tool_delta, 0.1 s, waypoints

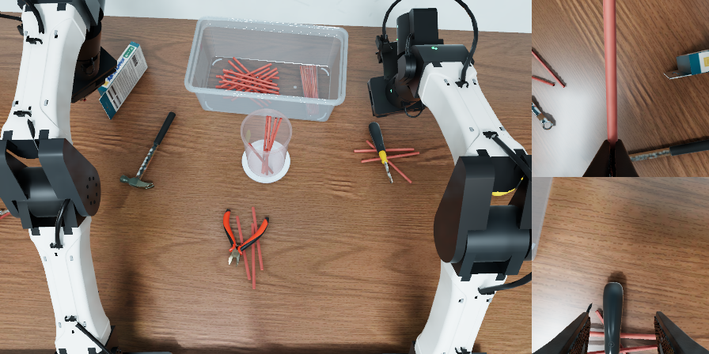R 234 752 488, -1 93 36, 99 -5 16, 41. L -323 682 460, -35 94 2, 59 20 79, 3. Camera 858, 0 91 40, 100 0 0

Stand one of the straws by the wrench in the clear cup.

R512498491505504498501 L493518482505511549497
